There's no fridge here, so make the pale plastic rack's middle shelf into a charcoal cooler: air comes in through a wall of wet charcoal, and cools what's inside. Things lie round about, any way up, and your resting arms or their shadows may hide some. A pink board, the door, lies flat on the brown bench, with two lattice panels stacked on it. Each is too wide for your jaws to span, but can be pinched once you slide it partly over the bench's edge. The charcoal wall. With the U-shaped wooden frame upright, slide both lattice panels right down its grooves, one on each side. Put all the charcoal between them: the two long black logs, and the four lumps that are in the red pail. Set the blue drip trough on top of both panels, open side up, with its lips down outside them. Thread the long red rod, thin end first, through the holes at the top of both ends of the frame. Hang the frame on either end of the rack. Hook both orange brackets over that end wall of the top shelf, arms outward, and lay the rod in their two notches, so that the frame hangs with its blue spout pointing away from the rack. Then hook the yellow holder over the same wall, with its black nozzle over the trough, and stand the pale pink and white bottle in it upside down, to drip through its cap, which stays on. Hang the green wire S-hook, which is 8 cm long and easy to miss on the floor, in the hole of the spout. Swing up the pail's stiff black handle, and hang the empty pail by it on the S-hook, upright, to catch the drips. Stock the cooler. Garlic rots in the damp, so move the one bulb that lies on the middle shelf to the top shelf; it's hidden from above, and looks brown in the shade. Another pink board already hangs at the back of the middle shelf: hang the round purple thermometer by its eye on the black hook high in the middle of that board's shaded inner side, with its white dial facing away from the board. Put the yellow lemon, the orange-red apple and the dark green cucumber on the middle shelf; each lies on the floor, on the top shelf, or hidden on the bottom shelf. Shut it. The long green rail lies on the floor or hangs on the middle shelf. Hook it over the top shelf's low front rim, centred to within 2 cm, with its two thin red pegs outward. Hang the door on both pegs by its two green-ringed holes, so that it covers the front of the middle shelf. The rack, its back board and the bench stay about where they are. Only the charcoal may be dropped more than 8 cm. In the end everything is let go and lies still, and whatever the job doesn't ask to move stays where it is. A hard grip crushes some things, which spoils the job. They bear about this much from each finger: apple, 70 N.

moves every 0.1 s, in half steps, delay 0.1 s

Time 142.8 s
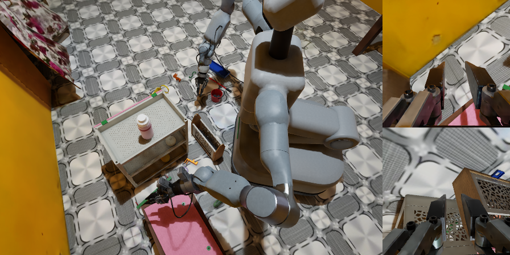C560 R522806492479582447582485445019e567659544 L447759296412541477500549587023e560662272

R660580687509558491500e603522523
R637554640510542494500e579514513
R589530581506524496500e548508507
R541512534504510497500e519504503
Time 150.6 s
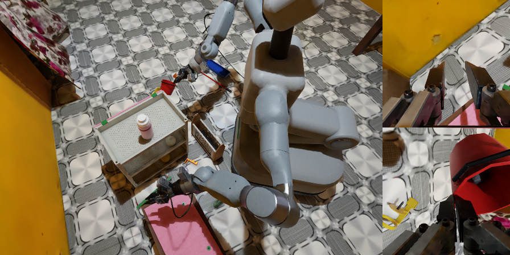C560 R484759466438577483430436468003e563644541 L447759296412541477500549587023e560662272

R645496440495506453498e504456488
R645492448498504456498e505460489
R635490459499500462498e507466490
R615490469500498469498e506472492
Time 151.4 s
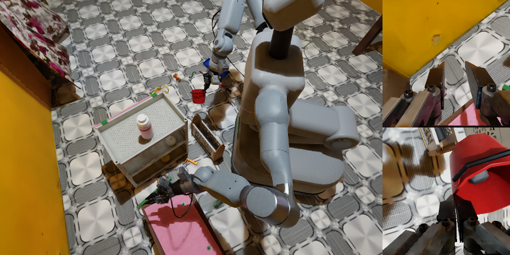C560 R522758456473595483409469472003e564634539 L447759296412541477500549587023e560662272

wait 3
R499500497e496500498
R498506490498502499498e485502495
R497514479495504497498e470506489
R493522470492506494498e455510484
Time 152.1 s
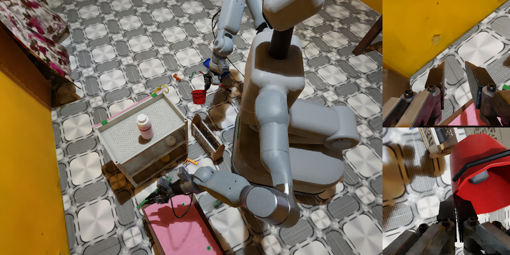C560 R522759453473595482408469474003e561634537 L447759296412541477500549587023e560662272

R491528460490510493498e441518479
R488534449488512492498e430526473
R492540437488514489498e424534468
R490544427485516490498e420546464
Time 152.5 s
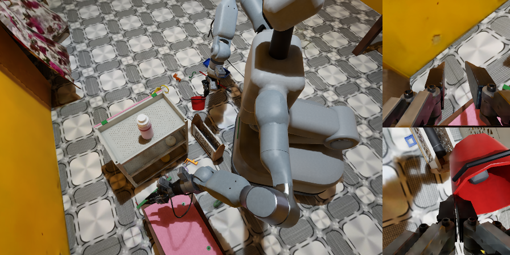C560 R521765443478595476405474485003e548639532 L447759296412541477500549587023e560662272

R494548419483518489498e419556456
R500550412485520486498e419566452
R503550405487522486498e422576447
R508550401487524486498e429586441
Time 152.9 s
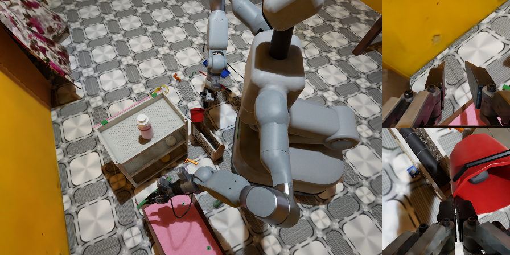C560 R520774426482594470402482503003e533651522 L447759296412541477500549587023e560662272

R520550400489524483498e439590440
R526546401490524484498e449592438
R531540404492522485498e458592438
R539536410493520483498e469588442
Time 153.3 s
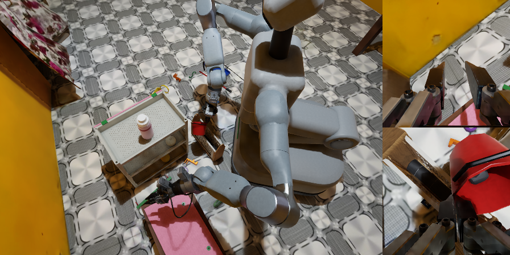C560 R526784406487593467402494521003e521668510 L447759296412541477500549587023e560662272

R539530419496520482498e478580446
R538524430497518485498e485570450
R534518441497514487498e491556460
R528512458498510490498e497542471
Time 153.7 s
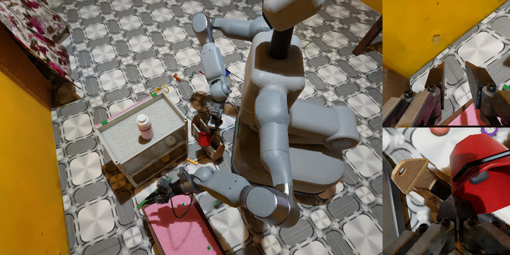C560 R534789393494594466406506534003e517681500 L447759296412541477500549587023e560662272

R515506474498506495498e499526484
R505502489e501510494
R500502496
hold
